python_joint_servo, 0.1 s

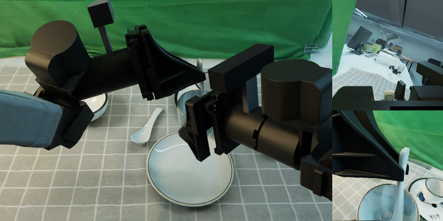R joints 39 80 43 15 0 0, 322 -35 149, 72 59 -38, 64 -77 1, 67. L joints -25 104 54 67 50 -35, 353 -23 234, 23 -95 19, -92 -15 36, 15. Camera 8 30 519, 69 -2 -73, 1 -100 3
right.servo_j([0.686, 1.398, 0.756, 0.258, 0.003, -0.006])
right.gripper.move(0.067)
left.servo_j([-0.429, 1.820, 0.947, 1.175, 0.878, -0.609])
left.gripper.move(0.015)

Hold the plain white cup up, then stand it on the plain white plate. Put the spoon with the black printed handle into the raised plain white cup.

right.gripper.move(0.052)
left.gripper.move(0.034)
